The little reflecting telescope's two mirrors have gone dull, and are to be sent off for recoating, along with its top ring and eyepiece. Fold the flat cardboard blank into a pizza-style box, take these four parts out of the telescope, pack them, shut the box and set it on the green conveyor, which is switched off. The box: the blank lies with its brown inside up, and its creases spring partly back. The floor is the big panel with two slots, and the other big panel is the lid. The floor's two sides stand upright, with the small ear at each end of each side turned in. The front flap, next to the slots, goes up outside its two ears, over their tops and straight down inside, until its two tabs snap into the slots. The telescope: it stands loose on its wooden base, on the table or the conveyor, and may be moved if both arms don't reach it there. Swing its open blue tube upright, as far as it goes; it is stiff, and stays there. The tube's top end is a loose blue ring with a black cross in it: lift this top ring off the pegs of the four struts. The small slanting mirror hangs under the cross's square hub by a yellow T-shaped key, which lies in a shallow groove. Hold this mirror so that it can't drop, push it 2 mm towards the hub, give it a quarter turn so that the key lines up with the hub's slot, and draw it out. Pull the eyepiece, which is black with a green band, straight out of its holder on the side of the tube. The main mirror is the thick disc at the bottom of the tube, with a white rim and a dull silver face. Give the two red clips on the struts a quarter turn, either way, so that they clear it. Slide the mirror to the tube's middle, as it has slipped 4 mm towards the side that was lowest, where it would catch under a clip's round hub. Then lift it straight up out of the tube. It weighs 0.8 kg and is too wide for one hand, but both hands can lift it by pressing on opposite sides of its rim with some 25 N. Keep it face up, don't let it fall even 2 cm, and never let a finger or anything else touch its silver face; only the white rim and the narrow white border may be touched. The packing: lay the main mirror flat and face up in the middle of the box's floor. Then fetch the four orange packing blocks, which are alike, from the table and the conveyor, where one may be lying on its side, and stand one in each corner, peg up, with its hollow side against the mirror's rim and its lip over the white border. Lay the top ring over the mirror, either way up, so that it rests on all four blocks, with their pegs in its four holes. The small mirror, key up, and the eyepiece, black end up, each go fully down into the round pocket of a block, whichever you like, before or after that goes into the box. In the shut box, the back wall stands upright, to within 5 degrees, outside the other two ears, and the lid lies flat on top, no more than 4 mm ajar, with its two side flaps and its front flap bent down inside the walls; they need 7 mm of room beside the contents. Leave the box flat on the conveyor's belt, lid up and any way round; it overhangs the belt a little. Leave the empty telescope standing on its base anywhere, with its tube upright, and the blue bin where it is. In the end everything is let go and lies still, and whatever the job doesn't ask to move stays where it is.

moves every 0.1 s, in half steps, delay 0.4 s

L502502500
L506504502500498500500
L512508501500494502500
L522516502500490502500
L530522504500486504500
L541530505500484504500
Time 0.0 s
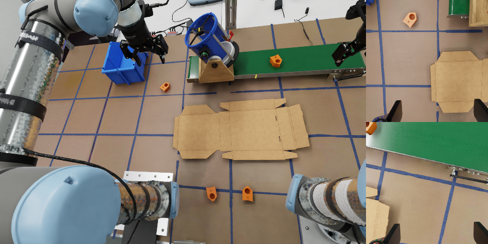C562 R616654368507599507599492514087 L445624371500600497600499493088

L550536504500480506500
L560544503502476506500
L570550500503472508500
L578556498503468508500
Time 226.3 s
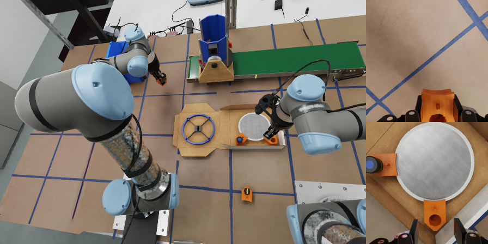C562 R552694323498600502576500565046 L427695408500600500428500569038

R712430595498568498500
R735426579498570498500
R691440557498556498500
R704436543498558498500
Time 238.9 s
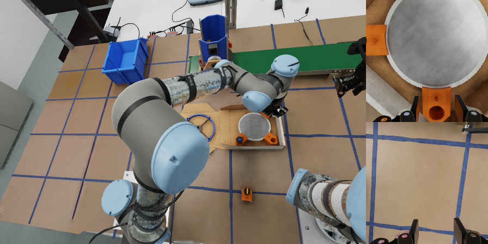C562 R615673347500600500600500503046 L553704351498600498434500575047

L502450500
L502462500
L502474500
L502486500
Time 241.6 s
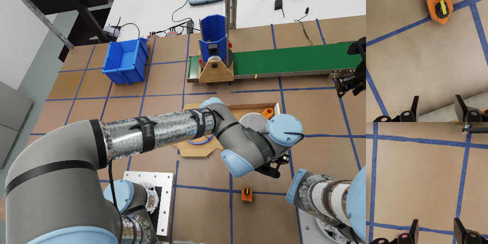C562 R615673347500600500600500503046 L534691290499600499407499538047

L484504481
L491502491
L496502496
hold
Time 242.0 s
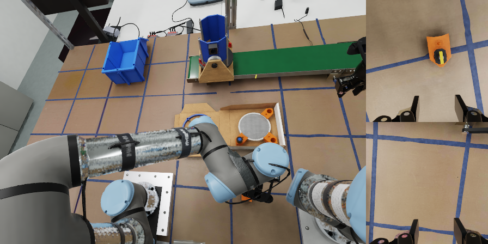C562 R615673347500600500600500503046 L526692278499600500404499528047

hold
hold
hold
L492514473500494498500
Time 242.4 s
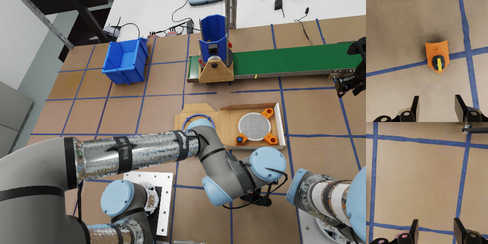C562 R615673347500600500600500503046 L525692277499600500404499527047

L472538422500484498500
L459548397500478498500
L464542409500480498500
L473530434500486500500
L485516463500492500500
L492508481
L497504492
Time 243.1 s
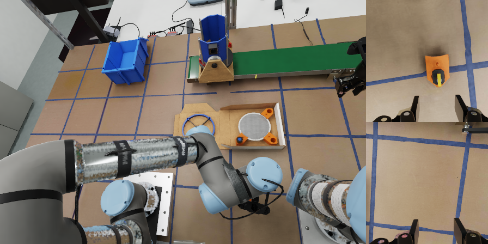C562 R615673347500600500600500503046 L522696270500600500402500522047

hold
hold
hold
hold
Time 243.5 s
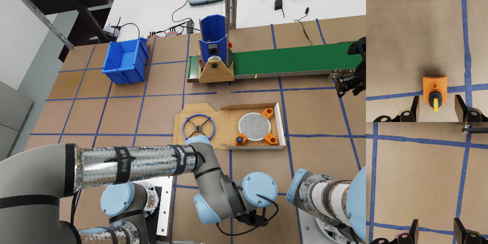C562 R615673347500600500600500503046 L519699264500600500401500517047

hold
L500512502500500500511
L500524502500500500511
L500536502500500500511
L500544502500500500511
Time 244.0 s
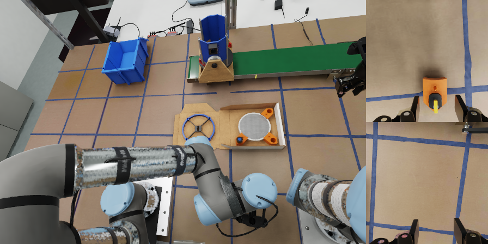C562 R615673347500600500600500503046 L519699264500600500401500517047

L500546502500500500505
L500548502
L500550502
L500548502
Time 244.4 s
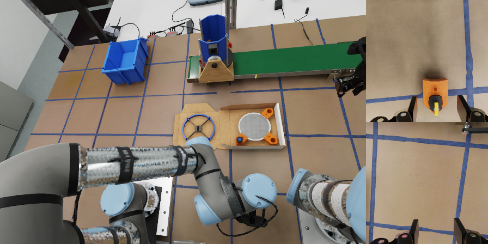C562 R615673347500600500600500503046 L520701264500600500401500517056

L500542500
L500534500
L500524500
L500514500
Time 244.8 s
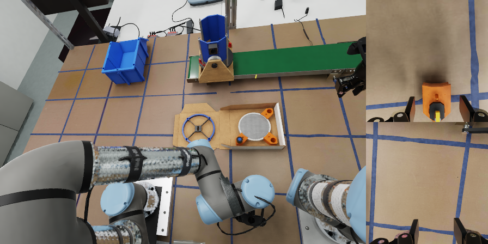C562 R615673347500600500600500503046 L520707264500600500401500517058

L500508500500500500460
L500504500500500500460
L500502500500500500460
hold
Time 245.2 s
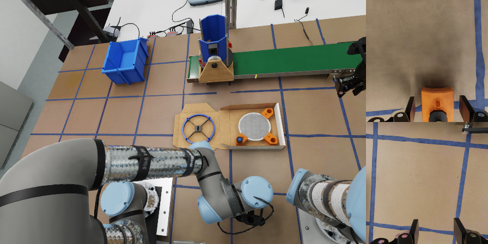C562 R615673347500600500600500503046 L520711264500600500401500517058

L498502500500500500460
L498502500500500500462
L498502500500500500462
L498500500500500500462
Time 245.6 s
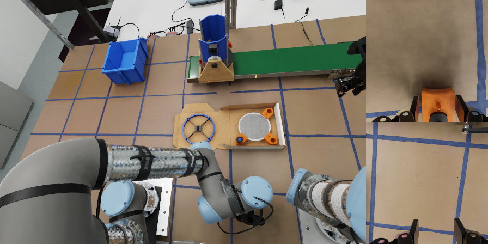C562 R615673347500600500600500503046 L520711264500600500401500517039

hold
hold
hold
hold
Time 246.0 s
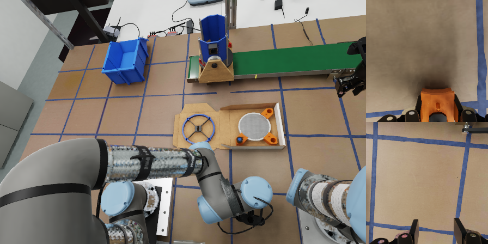C562 R615673347500600500600500503046 L520711264500600500402500517039

L498488500
L498476500
L498464500
L502454502
L502450502
L502456502
L502456502
L502454500
L502452500
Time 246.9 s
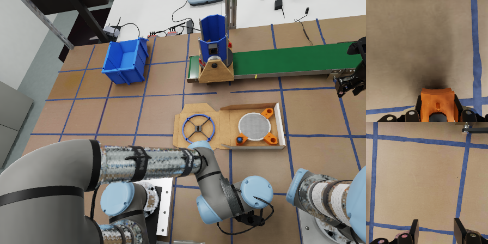C562 R615673347500600500600500503046 L519708264500600500402500517039

L502448500
L502448500
L502454500
L502466500
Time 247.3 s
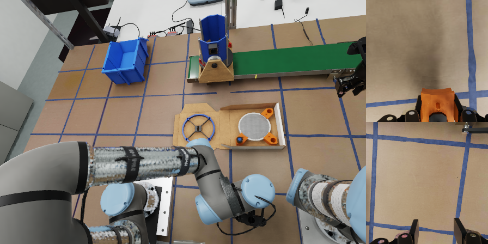C562 R615673347500600500600500503046 L519703264500600500402500517039

L502478500
L502486500
L502492500
L502494500
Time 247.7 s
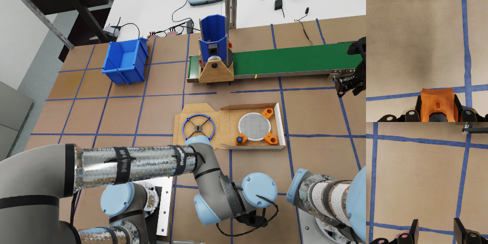C562 R615673347500600500600500503046 L519697264500600500401500517039

L502494500
L502496500
hold
hold
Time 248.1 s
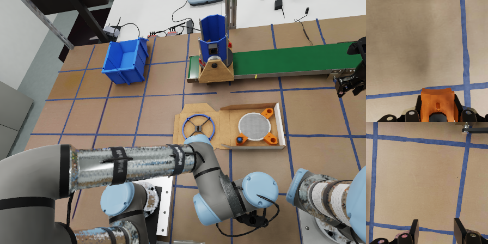C562 R615673347500600500600500503046 L520696264500600500401500517039

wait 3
L510498521500492500490
L533494580500474500490
L560488670500446500490
L575484773500418502490
L562486742500428502490
L547486809500412502490
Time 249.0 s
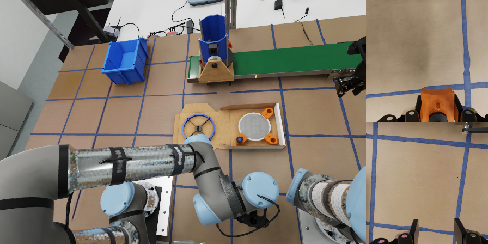C562 R615673347500600500600500503046 L521695265501600500401501516039

L525492735500434500490
L504494793500420500490
L496498723500440500490
L474498769498428500490
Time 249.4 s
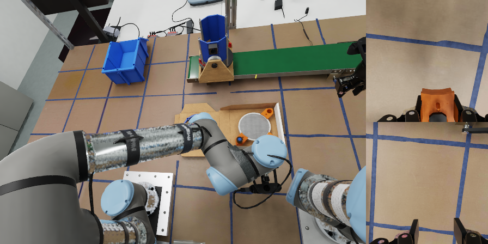C562 R615673347500600500600500503046 L529693293500600500401500486039

L474500703498446500490
L458502718498442500490
L457502684500452500490
L463504635500464500490
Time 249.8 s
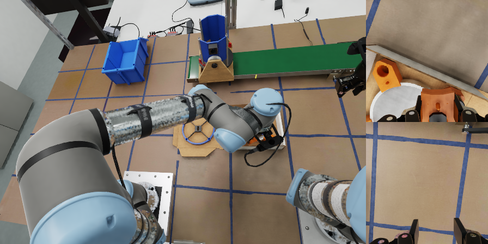C562 R615673347500600500600500503046 L531692320500600500408500461039

L473504588500478500490
L484504547500488502490
L490504525498494502490
L495504512
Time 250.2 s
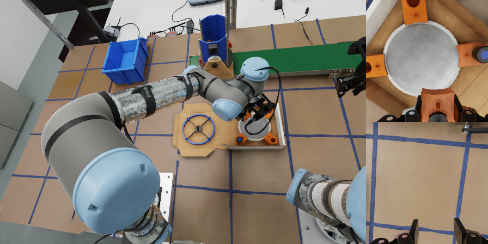C562 R615673347500600500600500503046 L526692348500600500421500439039

L497504506
L498504502
hold
hold
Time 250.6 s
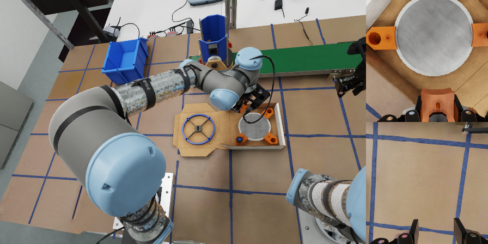C562 R615673347500600500600500503046 L524692354500600500424500435039

hold
hold
hold
L500510498
